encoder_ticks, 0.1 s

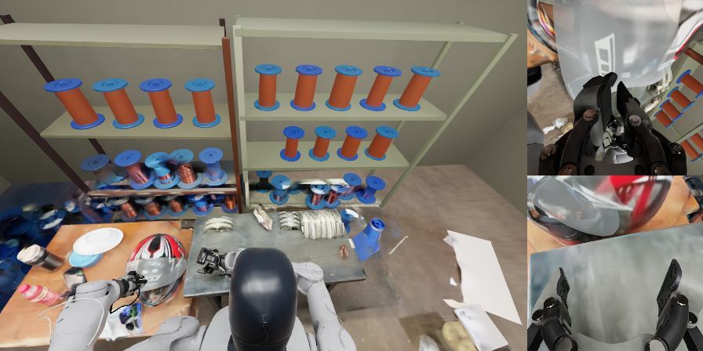R joints -18 -90 5 -85 -30 -1 29, 339 306 76, 11 90 -42, 99 -10 6, 101. L joints 55 70 -21 -126 -114 17 -34, 211 516 177, 51 -4 -86, 85 16 50, 0. Camera -47 -3 1123, 70 1 -71, 5 -100 3
1846,1029,2105,1082,1710,2036,2380,101,2679,2845,1807,613,750,2240,1665,0

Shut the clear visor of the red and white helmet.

1846,1029,2105,1082,1710,2036,2380,100,2665,2847,1861,583,786,2204,1674,0
